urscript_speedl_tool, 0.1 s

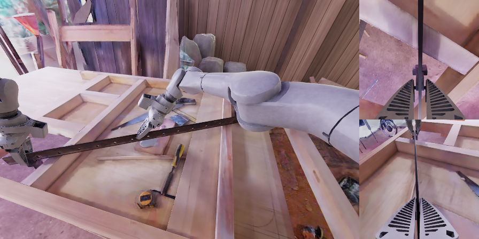R -198 494 494, -63 76 -17, -20 5 98, 8. L -654 518 376, -29 95 -8, 26 0 -97, 28. Base. Camera 601, 0 62 78, 100 0 0

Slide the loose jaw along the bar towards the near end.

speedl(in_tool([0.000, -0.002, -0.012, 0.00, -0.04, -0.03]), a=5) # right
rq_move(255) # right
speedl(in_tool([0.000, 0.000, 0.000, 0.00, 0.00, 0.00]), a=5) # left
rq_move(201) # left
set_base([0.000, 0.000, 0.00])
